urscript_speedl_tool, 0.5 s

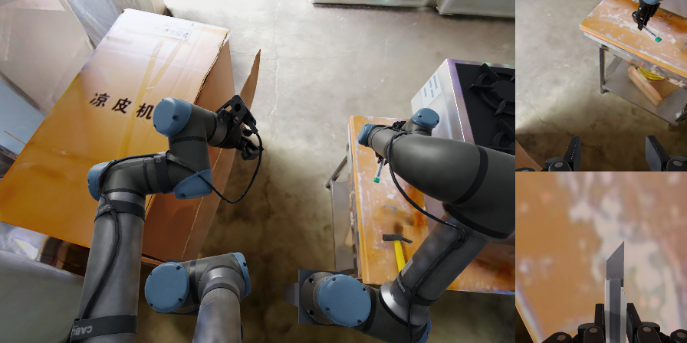R 555 1007 501, 0 100 0, 92 0 -40, 20. L 1 660 390, 54 79 29, 48 0 -88, 60. Camera 1052, 1 91 41, 100 -2 0

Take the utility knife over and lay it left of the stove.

speedl(in_tool([0.002, 0.006, 0.021, 0.00, 0.00, 0.00]), a=5) # right
rq_move(254) # right
speedl(in_tool([0.000, 0.000, 0.000, 0.00, 0.00, 0.00]), a=5) # left
rq_move(79) # left
